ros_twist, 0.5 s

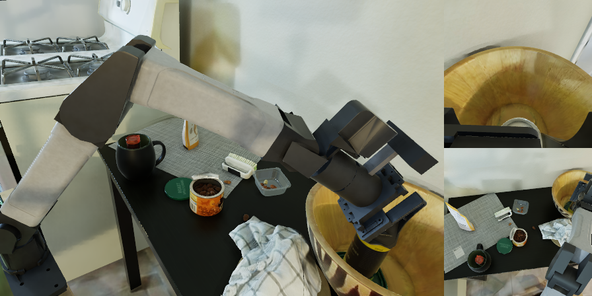R 446 -427 151, 62 -59 -52, -69 -72 -1, 54. Camera 1 -464 503, 62 59 -52, 71 -70 6

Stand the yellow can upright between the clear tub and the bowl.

twist: {linear: {x: -0.005, y: 0.003, z: -0.008}, angular: {x: 0.04, y: 0.04, z: 0.00}}
gripper: {position: 0.013}
